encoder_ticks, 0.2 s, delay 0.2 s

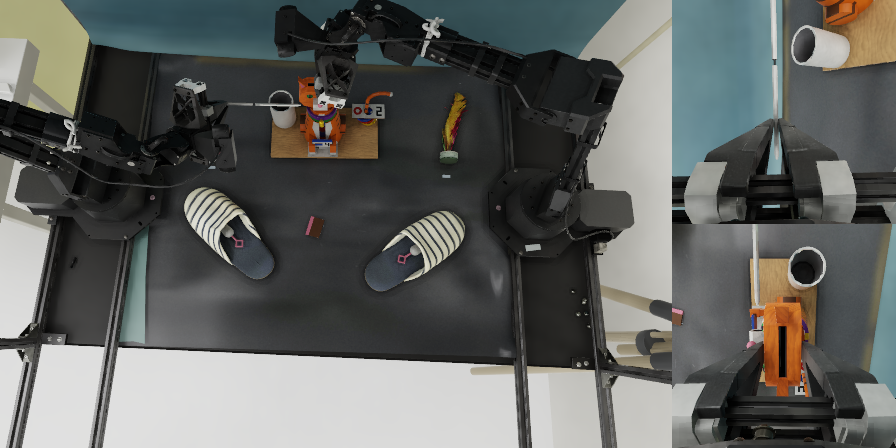R joints -24 18 -16 9 70 -28, 182 18 205, -1 35 -94, 100 3 0, 32. L joints -5 -26 57 70 57 -34, 141 207 183, 75 -40 -53, -58 -1 -82, 3. Camera -269 -23 943, 23 0 -97, 4 -100 1
1777,2256,1861,2155,2842,1732,32,1990,1748,2696,2848,2696,1658,3

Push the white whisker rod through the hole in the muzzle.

1777,2256,1861,2155,2842,1732,19,1990,1771,2678,2851,2696,1652,0
